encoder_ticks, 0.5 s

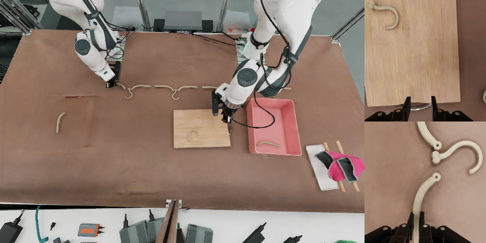R joints 9 -2 11 -169 4 163 -74, 280 -420 28, -9 0 -100, 100 -2 -9, 12. L joints -10 20 -18 -120 12 139 55, 532 256 114, 3 0 -100, -100 3 -3, 35. Camera 839 27 932, -32 0 -95, -1 100 0
2147,2030,2178,122,2099,3907,1211,12,1934,2276,1848,688,2189,3631,2668,35

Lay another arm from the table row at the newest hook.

2153,2040,2171,126,2088,3914,1223,0,2012,2229,1867,653,2167,3642,2794,36
